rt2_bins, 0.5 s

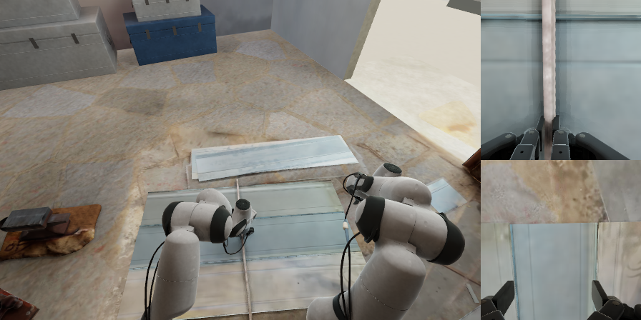R 509 -579 252, 0 0 -100, -100 0 0, 89. L 510 23 25, 0 1 -100, 3 -100 -1, 13. Camera -51 62 1292, 68 -4 -73, -6 -100 0

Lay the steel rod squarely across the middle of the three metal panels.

0 128 128 128 128 128 128 0 128 128 128 128 129 128 141
